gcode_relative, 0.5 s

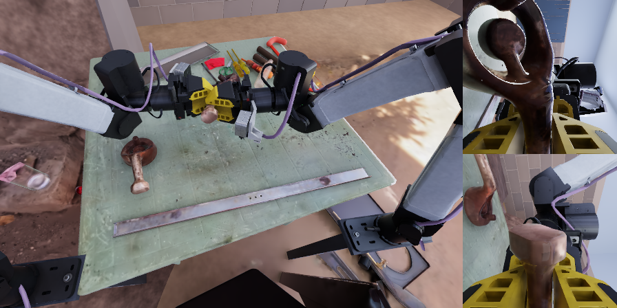R 293 0 169, 1 100 -5, 4 5 100, 21. L 325 -1 168, 1 -100 0, 3 0 100, 21. Camera -35 17 481, 52 -12 -85, -14 -99 6

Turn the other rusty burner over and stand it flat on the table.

T1 G91 G1 X1.0 Y-2.3 Z2.0 A0.2 B-0.5 C0.1 S50.2
T2 G91 G1 X1.0 Y0.4 Z-0.5 A0.1 B0.0 C0.3 S0.0
